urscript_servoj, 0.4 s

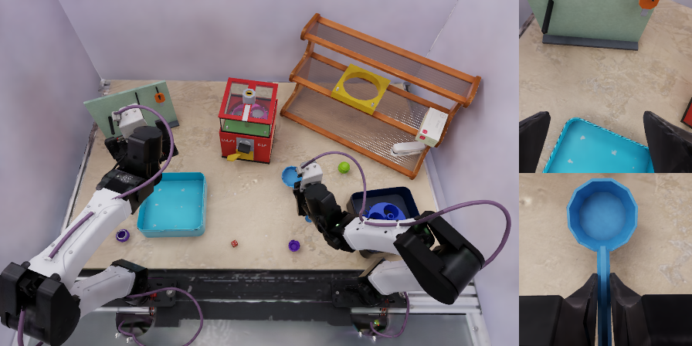R joints 41 78 18 29 19 10, 277 -131 54, 82 28 -50, 33 -94 1, 11. L joints -20 63 46 -15 -38 -24, 334 285 215, 84 35 -42, 41 -91 7, 90. Camera -155 3 963, 48 -2 -88, 0 -100 2
servoj([0.7129, 1.3641, 0.3107, 0.5063, 0.3342, 0.1832]) # right
rq_move(222) # right
servoj([-0.3443, 1.0910, 0.8062, -0.2544, -0.6598, -0.4239]) # left
rq_move(0) # left

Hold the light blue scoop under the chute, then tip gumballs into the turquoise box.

servoj([0.8423, 1.7019, 0.8989, -0.1758, 0.1622, 0.2027]) # right
rq_move(255) # right
